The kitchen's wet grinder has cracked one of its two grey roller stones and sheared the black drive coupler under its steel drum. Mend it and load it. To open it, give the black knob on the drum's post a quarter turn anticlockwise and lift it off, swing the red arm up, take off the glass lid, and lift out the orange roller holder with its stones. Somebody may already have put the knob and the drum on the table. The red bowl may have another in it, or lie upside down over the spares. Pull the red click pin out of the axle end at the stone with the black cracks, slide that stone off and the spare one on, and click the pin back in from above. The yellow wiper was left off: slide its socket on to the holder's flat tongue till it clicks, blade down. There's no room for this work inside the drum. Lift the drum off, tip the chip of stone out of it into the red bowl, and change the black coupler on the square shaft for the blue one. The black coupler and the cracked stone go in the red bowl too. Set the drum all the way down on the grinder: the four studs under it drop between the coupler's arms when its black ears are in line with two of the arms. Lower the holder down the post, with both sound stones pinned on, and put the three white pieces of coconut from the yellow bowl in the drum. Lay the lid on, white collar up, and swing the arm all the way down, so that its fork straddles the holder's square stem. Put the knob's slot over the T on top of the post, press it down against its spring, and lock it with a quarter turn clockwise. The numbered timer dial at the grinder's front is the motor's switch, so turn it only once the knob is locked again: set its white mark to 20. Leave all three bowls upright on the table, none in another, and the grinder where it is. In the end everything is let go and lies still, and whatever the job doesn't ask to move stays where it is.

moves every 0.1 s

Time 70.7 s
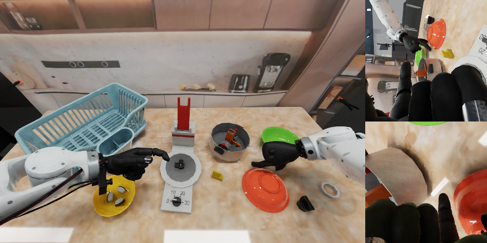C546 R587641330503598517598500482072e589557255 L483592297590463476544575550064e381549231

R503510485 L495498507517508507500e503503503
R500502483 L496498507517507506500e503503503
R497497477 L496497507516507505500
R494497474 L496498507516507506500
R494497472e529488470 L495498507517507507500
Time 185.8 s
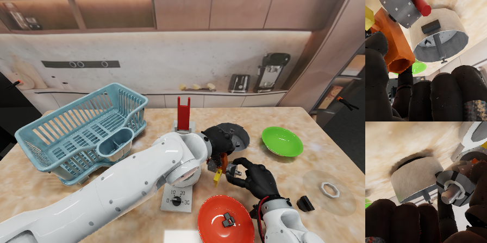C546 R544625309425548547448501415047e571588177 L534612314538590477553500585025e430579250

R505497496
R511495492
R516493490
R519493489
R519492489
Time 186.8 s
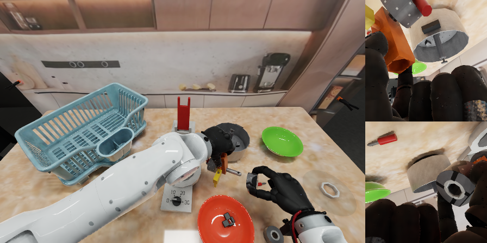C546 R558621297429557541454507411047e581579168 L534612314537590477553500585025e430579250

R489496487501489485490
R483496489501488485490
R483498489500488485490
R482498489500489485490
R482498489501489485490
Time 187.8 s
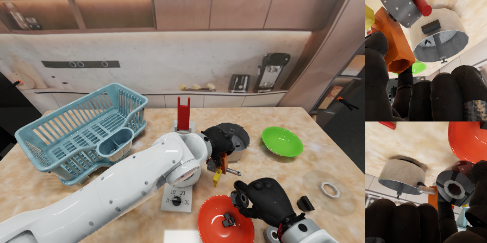C546 R546622286459589518498519402047e595570170 L534612314537590477553500585025e430579250

R484500489501488485490
R484500489501488485490
R484501488501489486490
R484501488501488486490
R484502487500488485490
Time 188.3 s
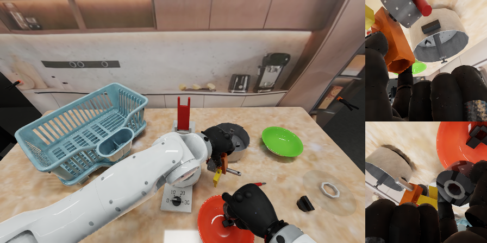C546 R539625280486598513525516405047e601568175 L534612314537590477553500585025e430579250

R485501488500488485490
R484501488500488486490
R485504488501489486490
R485507488501489486490
R488514490500491489490
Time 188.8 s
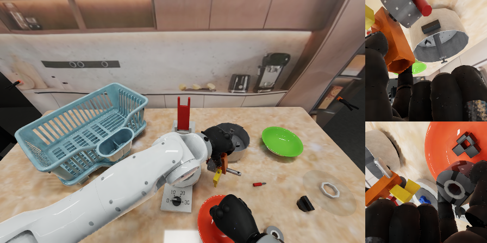C546 R534628274511598513546507412047e602570180 L534612314537590477553500585025e430579250

R491517494500494494490
R494517495499496496490
R496509497499497498490
R497506499
R498507500
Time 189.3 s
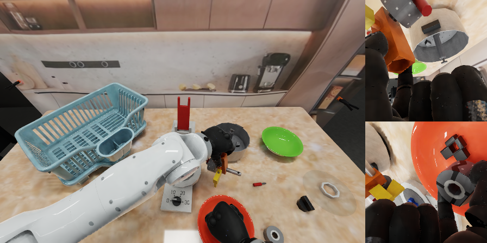C546 R532635272516598513551503414047e601572182 L534612314537590477553500585025e430579250

R498508500
R498506500
R498505500
R498506500
R498506500
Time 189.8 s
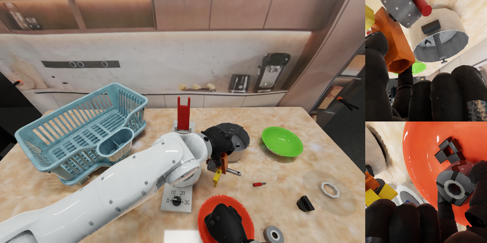C546 R532639272516598513551503414047e600573182 L534612314537590477553500585025e430579250

R498503500
R498499500
R497498500
R497498500
R498498500
R498498501
R498498501
R499498500
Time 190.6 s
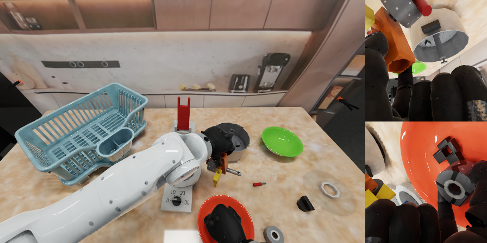C546 R532639272516598513551503414047e599573182 L534612314537590477553500585025e430579250

hold
hold
hold
hold
R500500500500500500525
R500500500500500500525
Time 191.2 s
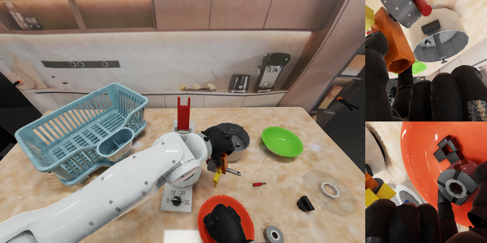C546 R532639272516598513551503414057e599573182 L534612314537590477553500585025e430579250

R500500500500500500515
hold
hold
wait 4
R500478500
R500455500
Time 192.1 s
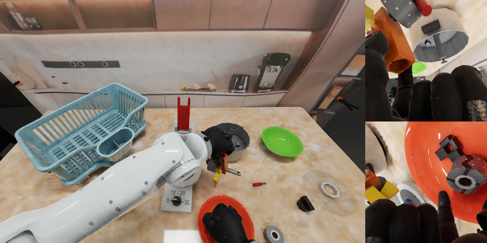C546 R532637272516598512551502414065e600573182 L534612314537590477553500585025e430579250

R513461500501505502500
R528479498500510504500
R524494497498508501500
R524502498499508501500
R529509497499511504500
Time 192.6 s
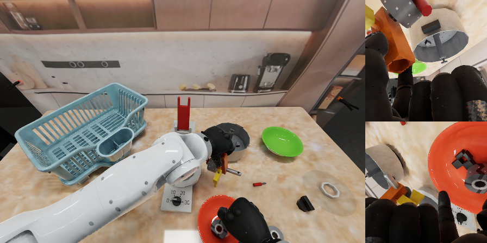C546 R541626271512599510540504408065e606564179 L534612314537590477553500585025e430579250

R533512496498511503500
R534511495498511503500
R536510495498512503500
R533509496497510502500
R533507496498510502500
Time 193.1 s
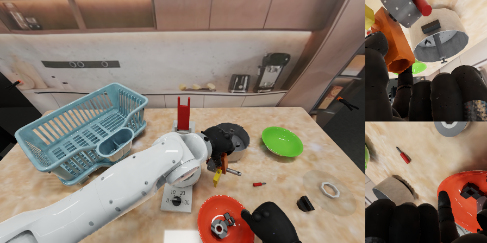C546 R558631269506600504519503402065e609555174 L534612314537590477553500585025e430579250

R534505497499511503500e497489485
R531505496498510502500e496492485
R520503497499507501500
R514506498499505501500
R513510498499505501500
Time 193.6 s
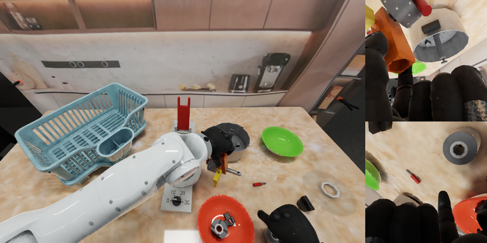C546 R569633267503600501506501400065e608552169 L534612314537590477553500585025e430579250

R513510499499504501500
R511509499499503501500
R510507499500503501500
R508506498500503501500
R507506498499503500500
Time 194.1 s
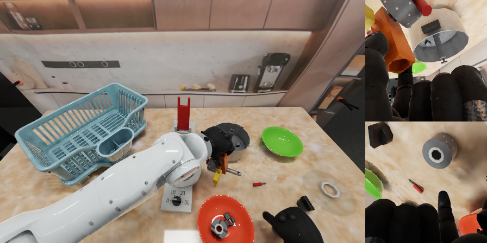C546 R573637267501600501502501400065e607553168 L534612314537590477553500585025e430579250

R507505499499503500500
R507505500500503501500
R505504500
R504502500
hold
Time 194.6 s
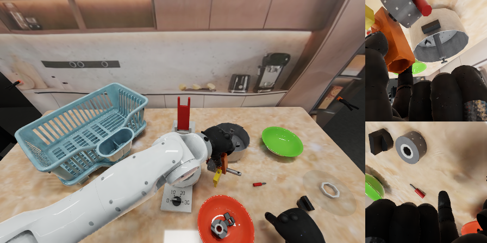C546 R575638267500600500500500400065e607553167 L534612314537590477553500585025e430579250

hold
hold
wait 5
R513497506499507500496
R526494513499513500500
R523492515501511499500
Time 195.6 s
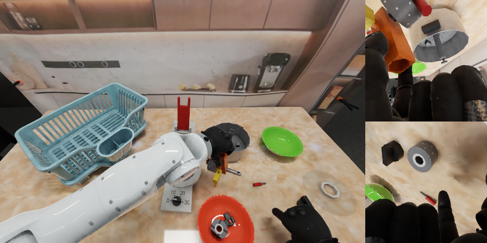C546 R581637269500600499488499401064e606555167 L534612314537590477553500585025e430579250

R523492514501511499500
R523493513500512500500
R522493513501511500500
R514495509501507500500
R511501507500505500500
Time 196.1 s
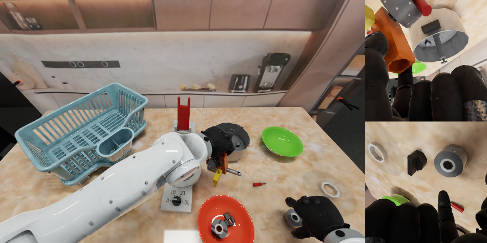C546 R590635274500600500472500404064e604558168 L534612314537590477553500585025e430579250

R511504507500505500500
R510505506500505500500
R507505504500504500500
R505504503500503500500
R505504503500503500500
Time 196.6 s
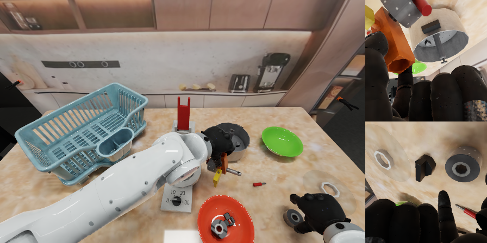C546 R595637277500600500464500407064e603562170 L534612314537590477553500585025e430579250

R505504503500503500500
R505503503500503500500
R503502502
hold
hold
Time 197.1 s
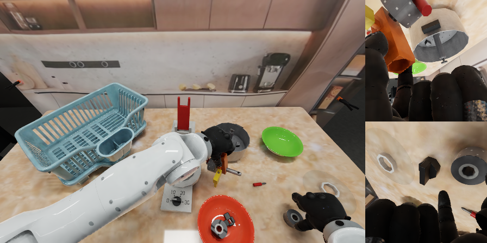C546 R597638278500600500461500408064e603563171 L534612314537590477553500585025e430579250

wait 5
R500504500
R499507500
R499507500
R500506501
R500507501
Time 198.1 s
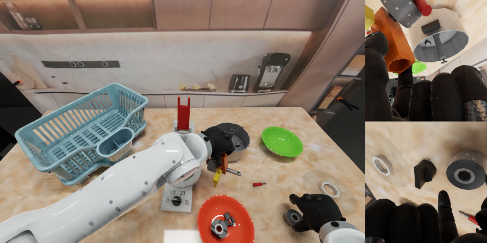C546 R597641278500600500461500408064e602565172 L534612314537590477553500585025e430579250

R500507501
R499507501
R500506501
R500507500
R500507500
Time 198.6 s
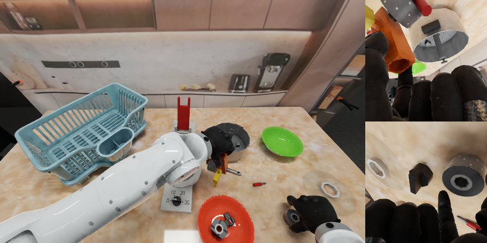C546 R597645278500600500461500408064e601566173 L534612314537590477553500585025e430579250

R500507500
R501507501
R501507501
R500506501
R500503501
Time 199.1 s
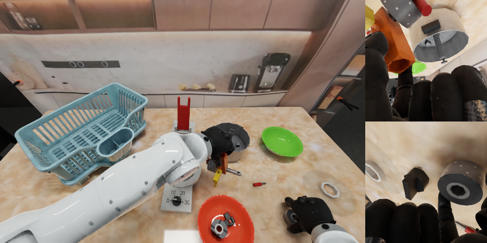C546 R597648278500600500461500408064e600568173 L534612314537590477553500585025e430579250

hold
hold
hold
R500500500500500500466
R500500500500500500466
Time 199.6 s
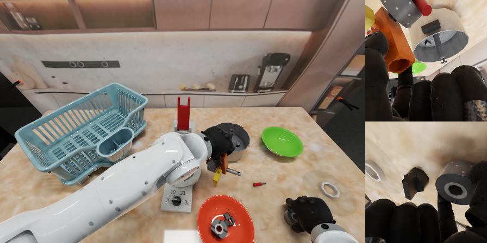C546 R597648278500600500461500408047e600568173 L534612314537590477553500585025e430579250

R500500500500500500484
R500500500500500500484
R500500500500500500484
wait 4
R500486500
R500472500
R494466506503500506490
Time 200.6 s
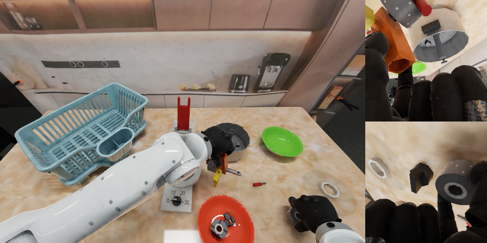C546 R597644277500600499460499408047e601566172 L534612314537590477553500585025e430579250

R487469509506501513490
R485478511508502515490
R484487510508503516490
R484492510507503517490
R484493510507503517490
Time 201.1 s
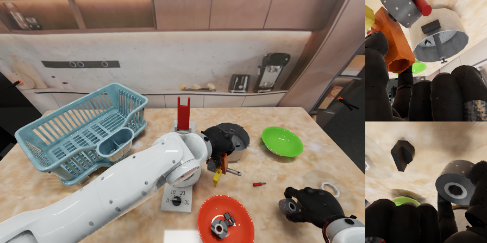C546 R586634283469594513457498410047e597567168 L534612314537590477553500585025e430579250

R485493511508503516490
R485492511508503516490
R485492511507503517490
R485492511507503517490
R485492511508503517490
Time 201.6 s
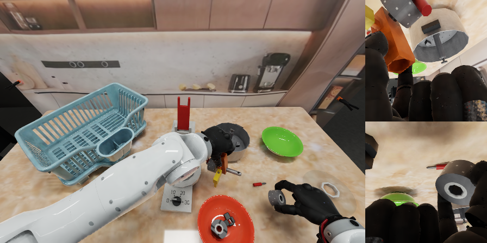C546 R577630288442577527454496411047e590572166 L534612314537590477553500585025e430579250

R485492510508503517490
R485491510507503517490
R484490511507503517490
R483490511508502517490
R482491510507502517490
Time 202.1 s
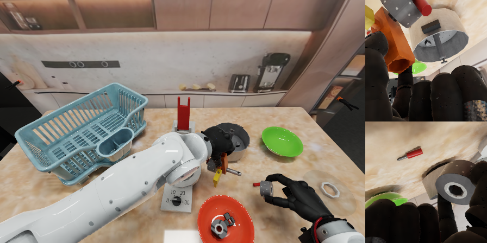C546 R568625293423551539451493413047e582577167 L534612314537590477553500585025e430579250

R482491511507503517490
R482490511507503516490
R489495507504501510490
R490498506502500506490
R488499507502501505490
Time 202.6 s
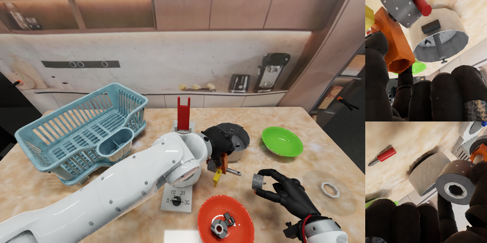C546 R561622298416531545450490414047e577581169 L534612314537590477553500585025e430579250

R487499507503501505490
R490499506502500504490
R493499505501500503490
R493498504
R493499504501500503490
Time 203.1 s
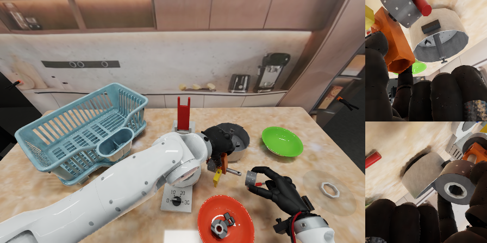C546 R557622300415525546450490414047e574584171 L534612314537590477553500585025e430579250

R493499504502501503490
R494499504502501503490
R496499502
hold
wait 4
R498500502500501499490
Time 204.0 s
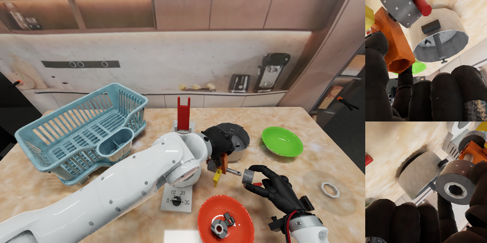C546 R555622301414521547450490414047e573585172 L534612314537590477553500585025e430579250

R496500503500501498490
R495500503
R495500503
R495501503
R495502503
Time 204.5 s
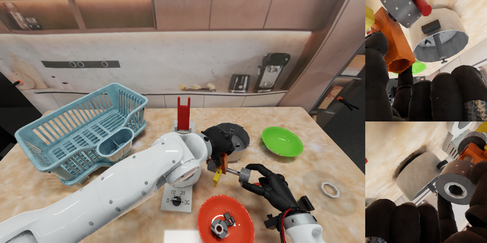C546 R553622303415523548449491414047e571586173 L534612314537590477553500585025e430579250

R495502503
R494502503
R496502502
R496502502
R496502503
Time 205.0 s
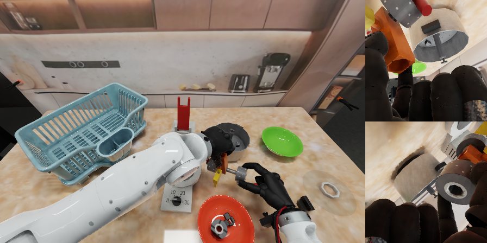C546 R550623304415522548449491414047e570586174 L534612314537590477553500585025e430579250

R496502503
R495502503
R494502503
R495502503
R496502503
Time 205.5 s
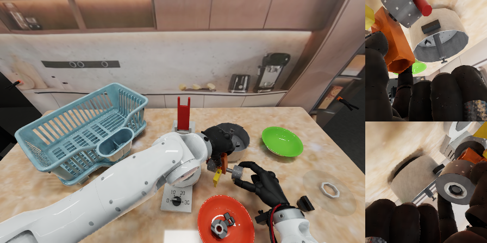C546 R547623306415522548449491414047e569587176 L534612314537590477553500585025e430579250

R495502503
R496502503
R495502503
R495502503
R496502503
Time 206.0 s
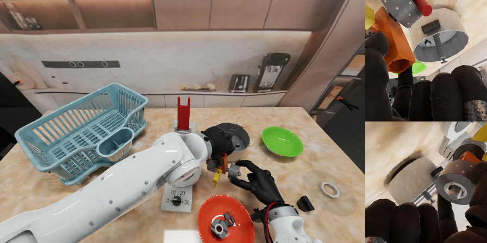C546 R545624307415522548449491414047e568588177 L534612314537590477553500585025e430579250

R495502503
R494502503
R496502503
R498501501
hold
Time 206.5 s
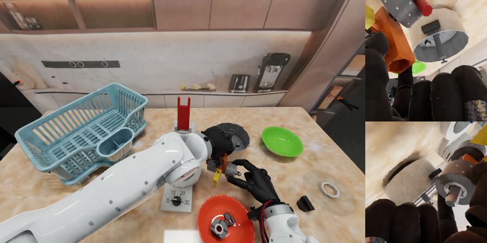C546 R543625309415522548449491414047e567589178 L534612314537590477553500585025e430579250

hold
hold
R500501500500500500522
R500501500500500500522
R500501500499500500514
hold
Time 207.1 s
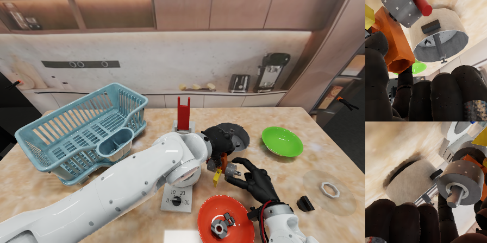C546 R543625309415523548449490415063e567589178 L534612314537590477553500585025e430579250

hold
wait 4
R511496494
R521493488
R528493484
R528494484
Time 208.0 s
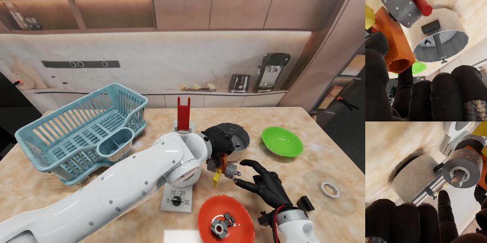C546 R549623305415522548449490414063e570587175 L534612314537590477553500585025e430579250

R527497487499498492500 L503513499503500504490
R525500490499495486500 L505525497506501508490
R518501496499494483500 L508531494506502510490
R511504501498494482500 L508531495506501510490
R506504503498494484500 L506533497504501508490
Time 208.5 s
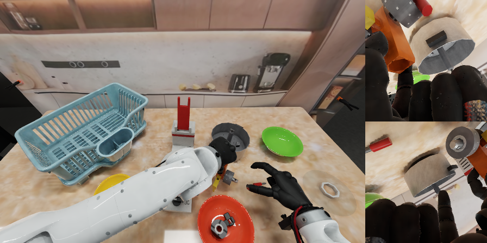C546 R559623301420545539456500410063e580582173 L537624312524596486554499584025e435580250

R504503504498494486500 L504536498503501506490
R502503502499495490500 L501529499502500504490
R503503503499495488500 L500515498
R504505503498493484500 L500503500
R504504505498493483500 L499503499
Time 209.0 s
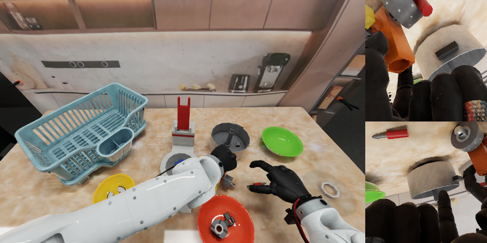C546 R561626303430565530466506406063e587580177 L538632312520597488555499584025e438581249

R504504504498493483500 L499503499
R504504504498493483500 L499503499
R505504504498493483500 L499503499
R504504504498492484500 L499503499
R505504503498492483500 L499503499
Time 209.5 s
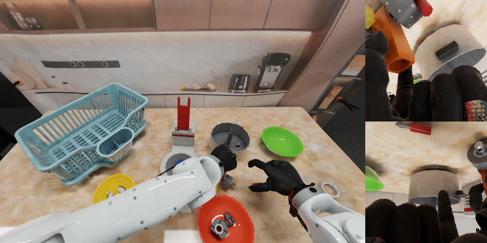C546 R564628304448583520479510403063e594578182 L538632312520597488555499584025e438581249

R505504503498493483500 L499502499
R505504503498493483500 L499502499
R505504503498493483500 L499502499
R506504503498493483500 L499502499
R506504503498493483500 L499502499
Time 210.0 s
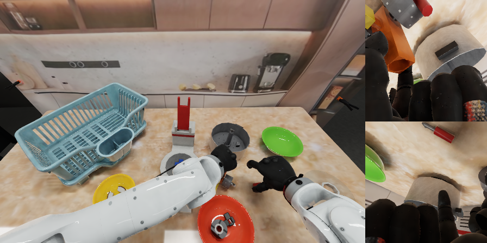C546 R568631306478597510496510401063e600575190 L538632312520597488555499584025e438581249

R506504503498493483500 L499502499
R505505502498492484500 L499502499
R506505502498492484500 L499502499
R507506502498493483500 L499502499
R507508502498493483500 L499502499
